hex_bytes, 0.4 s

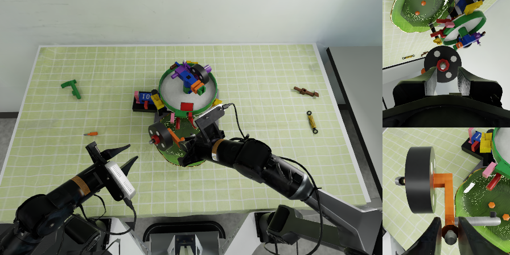R 3 580 212, -58 71 39, 73 25 63, 15. L -142 570 177, 57 45 69, -54 -43 73, 28. Camera 868, 3 91 41, 100 -3 0

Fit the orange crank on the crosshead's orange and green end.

7FF80E8037F77FE802FFF79F7DE86A8217D887ABA3
